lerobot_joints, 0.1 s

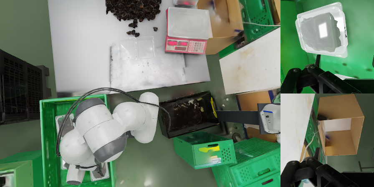R joints 3 -63 9 -161 4 126 7, 346 -446 395, 46 0 -89, 1 100 1, 88. L joints 81 24 41 -139 -56 115 80, -101 876 38, 64 0 -77, -77 8 -64, 87. Camera 37 617 1165, 10 -9 -99, -1 -100 9
{"right_j1.pos": 2.7, "right_j2.pos": -63.2, "right_j3.pos": 9.0, "right_j4.pos": -160.7, "right_j5.pos": 4.0, "right_j6.pos": 125.5, "right_j7.pos": 6.7, "right_grip.pos": 100, "left_j1.pos": 80.7, "left_j2.pos": 24.1, "left_j3.pos": 40.9, "left_j4.pos": -139.0, "left_j5.pos": -56.1, "left_j6.pos": 114.6, "left_j7.pos": 80.0, "left_grip.pos": 99}

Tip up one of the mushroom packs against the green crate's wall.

{"right_j1.pos": 2.7, "right_j2.pos": -63.2, "right_j3.pos": 9.0, "right_j4.pos": -160.7, "right_j5.pos": 4.0, "right_j6.pos": 125.5, "right_j7.pos": 6.7, "right_grip.pos": 100, "left_j1.pos": 75.7, "left_j2.pos": 21.0, "left_j3.pos": 39.0, "left_j4.pos": -147.0, "left_j5.pos": -60.9, "left_j6.pos": 120.5, "left_j7.pos": 73.4, "left_grip.pos": 100}
